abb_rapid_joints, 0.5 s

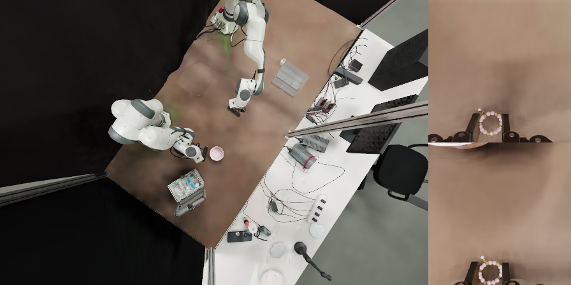R joints -25 11 17 -156 -14 166 -15, 395 -559 14, 1 0 -100, 33 -94 0, 25. L joints -36 60 -25 -69 27 124 29, 475 -57 12, 0 0 -100, -100 5 0, 25. Camera 500 -452 1294, -2 3 -100, 82 57 0
T_ROB_R: MoveAbsJ [-24.5,10.9,16.6,-156.0,-14.2,166.3,-14.6], vmax, fine, tool0;
T_ROB_R: g_MoveTo 25.4;
T_ROB_L: MoveAbsJ [-35.6,60.1,-24.5,-68.7,26.7,123.8,29.2], vmax, fine, tool0;
T_ROB_L: g_MoveTo 25.2;

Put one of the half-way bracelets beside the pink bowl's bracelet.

T_ROB_R: MoveAbsJ [-26.0,7.1,19.3,-156.6,-9.1,163.4,-18.3], vmax, fine, tool0;
T_ROB_R: g_MoveTo 0.0;
T_ROB_L: MoveAbsJ [-35.3,58.0,-24.8,-70.4,26.3,123.4,29.2], vmax, fine, tool0;
T_ROB_L: g_MoveTo 0.0;
